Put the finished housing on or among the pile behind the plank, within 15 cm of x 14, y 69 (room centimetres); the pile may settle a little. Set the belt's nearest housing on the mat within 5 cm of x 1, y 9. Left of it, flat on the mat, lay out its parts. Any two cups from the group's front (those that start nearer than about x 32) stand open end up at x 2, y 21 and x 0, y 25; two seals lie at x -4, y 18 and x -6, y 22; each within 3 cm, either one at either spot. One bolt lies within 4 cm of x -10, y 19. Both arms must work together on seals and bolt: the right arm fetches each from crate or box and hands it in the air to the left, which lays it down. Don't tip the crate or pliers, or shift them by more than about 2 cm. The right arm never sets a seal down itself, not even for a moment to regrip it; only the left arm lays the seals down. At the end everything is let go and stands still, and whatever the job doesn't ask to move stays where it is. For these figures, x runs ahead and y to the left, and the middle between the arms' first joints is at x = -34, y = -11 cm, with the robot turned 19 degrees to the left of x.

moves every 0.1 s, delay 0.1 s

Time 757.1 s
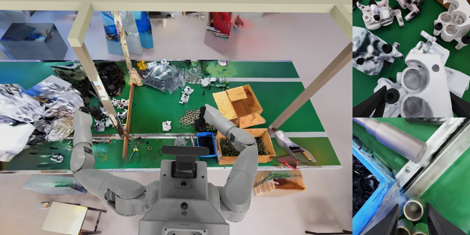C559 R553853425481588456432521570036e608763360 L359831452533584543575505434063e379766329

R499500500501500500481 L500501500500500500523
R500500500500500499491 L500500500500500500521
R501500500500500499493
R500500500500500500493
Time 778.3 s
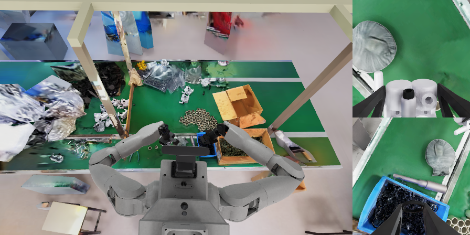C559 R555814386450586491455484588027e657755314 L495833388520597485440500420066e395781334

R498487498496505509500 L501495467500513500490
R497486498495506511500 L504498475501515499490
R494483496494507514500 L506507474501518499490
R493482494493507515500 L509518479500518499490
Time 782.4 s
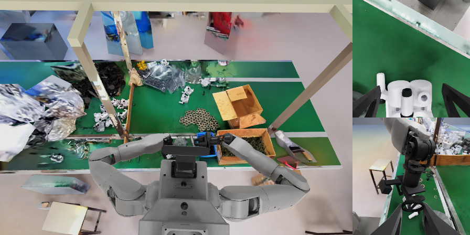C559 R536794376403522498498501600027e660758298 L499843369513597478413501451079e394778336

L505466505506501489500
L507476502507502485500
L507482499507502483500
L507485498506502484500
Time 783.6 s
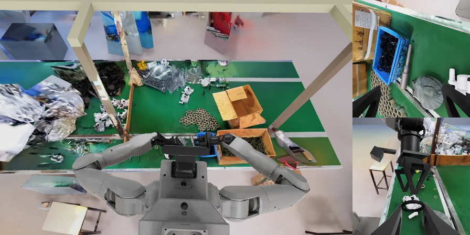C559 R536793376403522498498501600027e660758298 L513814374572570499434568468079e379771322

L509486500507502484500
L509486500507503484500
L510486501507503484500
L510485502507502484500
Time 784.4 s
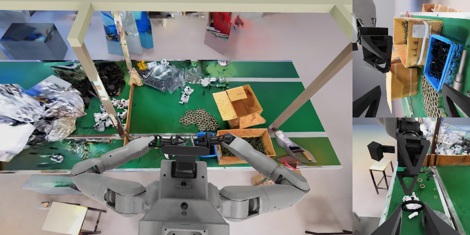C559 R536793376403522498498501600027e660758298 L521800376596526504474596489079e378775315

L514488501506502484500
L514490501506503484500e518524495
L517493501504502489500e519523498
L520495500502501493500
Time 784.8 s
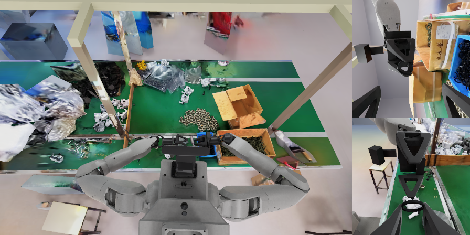C559 R536793376403522498498501600027e660758298 L526794377600504502496600499079e383782314

L522498498501501497500
L521496500
L518497501
L511499501
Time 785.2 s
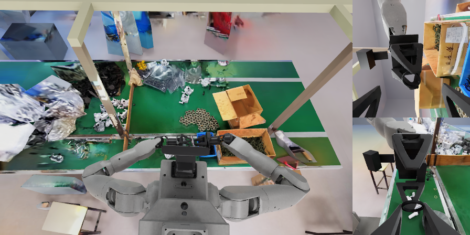C559 R536793376403522498498501600027e660758298 L533792376600499501501600500079e388787315

L508500502
L508502501
L510502501
L510501500
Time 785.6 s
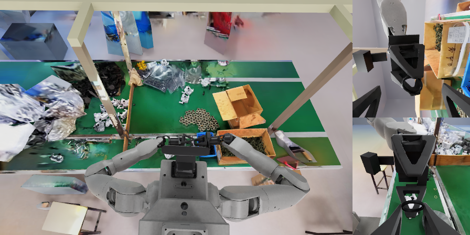C559 R536793376403522498498501600027e660758298 L536792376600499501501600500079e391789316

L510500500
L509501501
L507501501
L504501501
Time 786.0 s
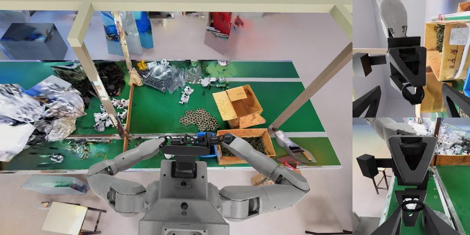C559 R536793376403522498498501600027e660758298 L540792376600499501501600500079e393790317

L502501500
hold
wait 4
L500500500500500500460
L500500500500500500460
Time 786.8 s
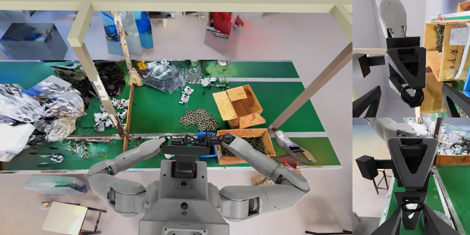C559 R536793376403522498498501600027e660758298 L540792376600499501501600500072e394791318

L500500500500500500460
L500500500500500500475
L500500500499500500491
L500500500499500500493
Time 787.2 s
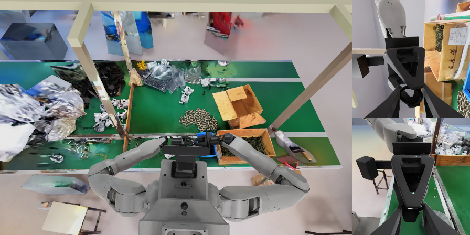C559 R536793377403522498498500600027e660758298 L540792376600499501501600500028e394791318

L500499500500500500493
L500499500500500500493
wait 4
R500500499500500500518
R500500499500499500518
R500500500500500500512 L500500500500500499504
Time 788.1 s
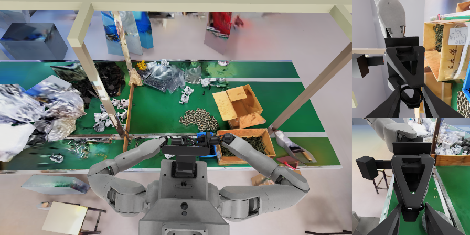C559 R536793376403522498498500600037e660758298 L540792376600500501500600500027e394791318

hold
hold
hold
R512501502500500499500 L486502499500500501500
R524503504500500497500 L473504499500500503500
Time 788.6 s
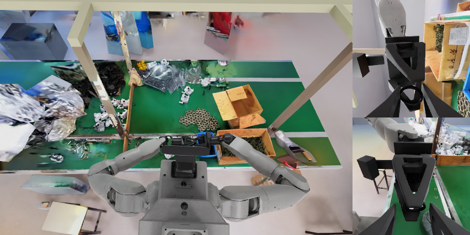C559 R536793376403522498498500600044e660758298 L540792376600499501501600500027e394791318

R527508506501500490500 L463514499500499511500
R524511510502500484500 L460520499499499517500
R513505507501500488500 L474514498499500513500
R510505508501500489500 L476511498500500512500
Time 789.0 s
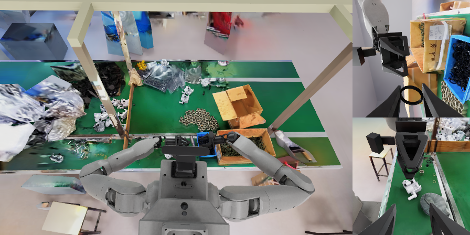C559 R546797378407536498497500600044e663753297 L528798377599514502486599499027e384783315

R513511508501499485500 L473516497500500516500
R509509505501499488500 L479513496499501512500
R509505508501500489500 L475513500500500512500
R512511508501500485500 L472518499499500516500
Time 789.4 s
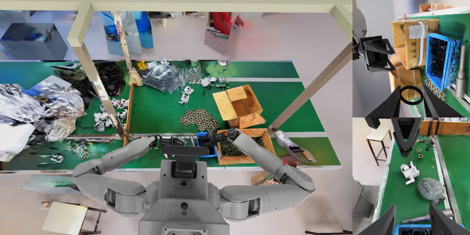C559 R550800381414552497497500600044e663752299 L520803376595531501469595499027e378776314

R509507506501499488500 L478514498499500513500
R507505507501499489500 L476512498500500512500
R510510507501499485500 L473516497500500515500
R507508506501499489500 L479513496499500512500
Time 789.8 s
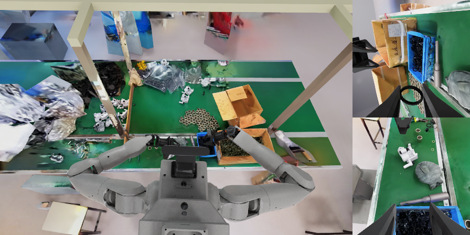C559 R555805383426567498496499600044e662751301 L511810376587549501451587499027e374771314

R506505507501499489500 L476513499499500512500
R510510507501499485500 L472516498499500516500
R506507506501500489500 L479512498500500512500
R504506506501500490500e494507509 L478511498500500512500e495494496
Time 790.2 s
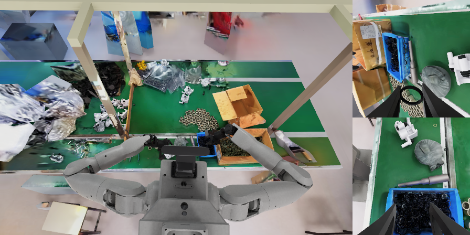C559 R559809386440580498495499600044e661751305 L502817375576565501435576498027e372767313

R509512506501500485500e493508511 L473517497500501516500e496495497
R505511503500499489500 L480512498500500511500
R502513501500499490500 L479512497499500511500
R508517505501500485500 L472518496499500516500
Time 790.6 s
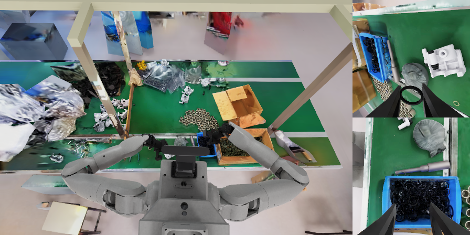C559 R562812387453588498495499600044e659753308 L494821375565576501424565498027e370765313

R507512506501500488500 L478513498499500512500
R501512504501499490500 L479511499500500511500
R505519503501500487500 L473517498500500515500
R505518503501501488500 L476515498500500513500
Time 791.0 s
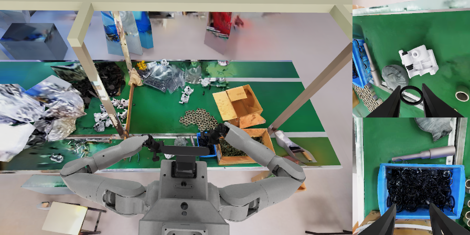C559 R565819389471596499494499600044e657755313 L484828374549587500413549498027e370764313

R501519501500500488500 L478517499499500513500
R504525501501500485500 L474522500499500517500
R502516504502500490500 L482517500500500512500
R499512501501500492500 L493517500500500511500
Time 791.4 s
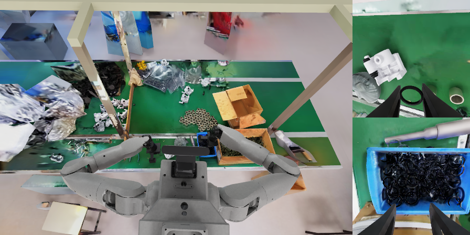C559 R568829389490600500494500600044e654757318 L474836373529596499404529498027e370764314

R503514501500500490500 L492522500500500516500
R502510502501500493500 L497527500500501517500
R496503501e495508502 L503525500499501512500
R498499501e498507498 L504517502500500508500
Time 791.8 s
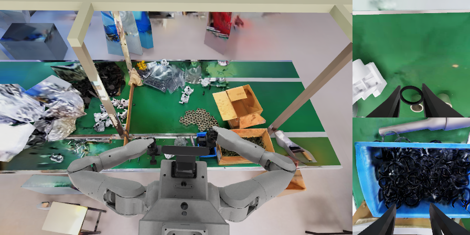C559 R568833389500600500494500600044e651758322 L471845372509600499400509499027e375769317

R500502499 L502513503501500505500e511515502
R500504495 L500512502501500503500e508512499
R500503496 L499514499499500503500
L499510497
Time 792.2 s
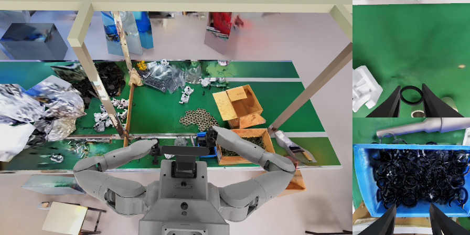C559 R568833389500600501494499600044e651760321 L472850374502600500400502498027e379774319

L501507499
L500506500
L499508500
Re498506497 L500509499
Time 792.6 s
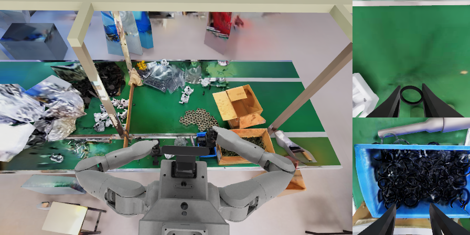C559 R568833389500600501494499600044e651760321 L471853373501600500400501498027e380776319

Re498507497 L500510498
R500502498 L500507498
R498502497 L500504498
hold
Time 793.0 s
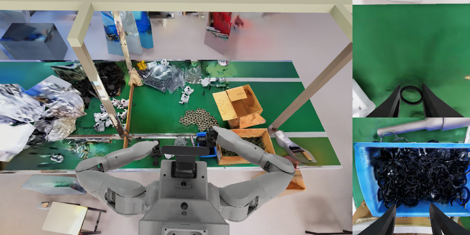C559 R569833389500600501495500600044e650761320 L471855373501600499400501498027e381777319

R500498502
R500499502
hold
hold
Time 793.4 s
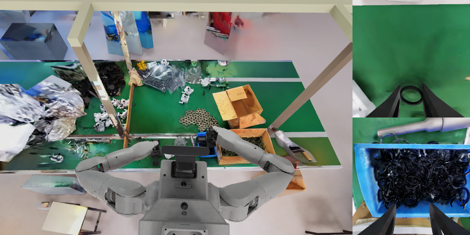C559 R568833389500600501495499600044e650761320 L471855373501600499400501498027e381777319

hold
hold
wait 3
R500513499 L500500500500500500520
R499524499 L500500500500500500520
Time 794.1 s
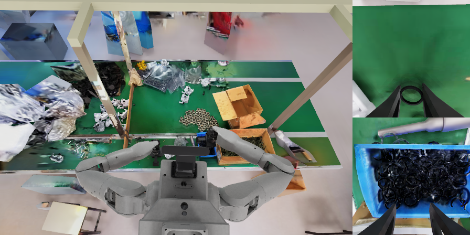C559 R568833389500600501495499600044e650762320 L471855373501600499400501498029e381777319

R499522498 L500500500500500500514
R499521496
R500518500
R500514501
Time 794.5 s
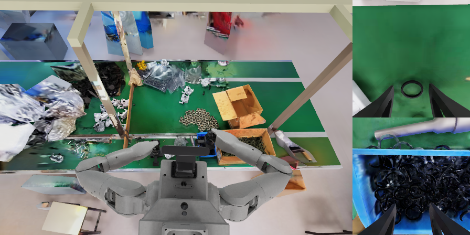C559 R568841388500600500494500600044e648765319 L471855373501600499400501498045e381777319

R500512500e495512496
R500512500e495512495
R500514498
R500510495
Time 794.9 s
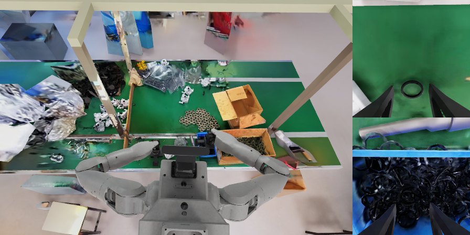C559 R568845390500600502495498600044e647769318 L471855373501600499400501498045e381777319

R500507498
R501507500
R501508501
R500509499
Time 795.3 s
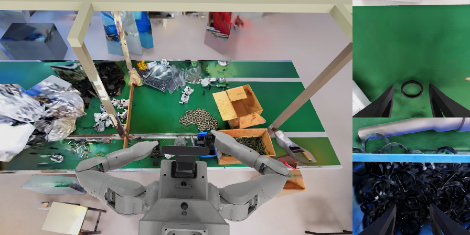C559 R568848389500600501494499600044e646770318 L471855373501600499400501498045e381777319

R500507500e496509496
R500504500e497508496
R499505498
R500504497
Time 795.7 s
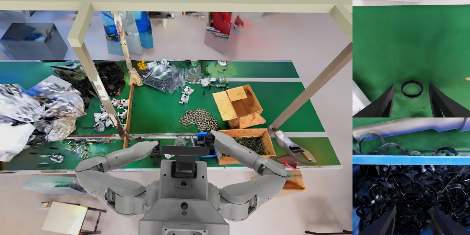C559 R568849390500600501495499600044e645772317 L471856373501600499400501498045e381777319

R501502498
R500502498
R500502498
R500502498
R500502498
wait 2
R500501499499500500477
R500501499499500500477
R501501500500500500487
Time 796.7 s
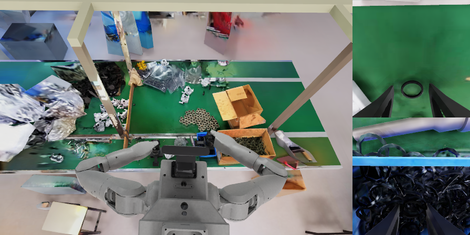C559 R568849390500600501495499600031e645772317 L471856373501600499400501498045e381777319

R501501500500500500494
R501500500500500500494
R501500500500500500494
R501500500500500500504
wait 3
R497485501 L500484500
R494470503 L500469501
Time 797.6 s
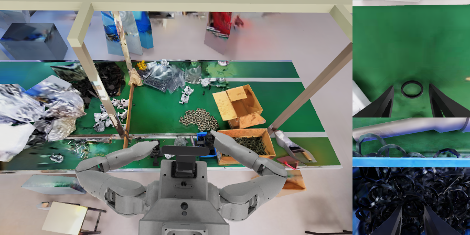C559 R568849389500600501495499600027e645772317 L471855373500600499400500499045e380776319

R490458503500500504500 L507460502501500494500
R488452508502500508500 L512457509503499489500
R491457507502501514500 L516465507502499484500
R493467502500501517500e511500479 L519472503501499481500
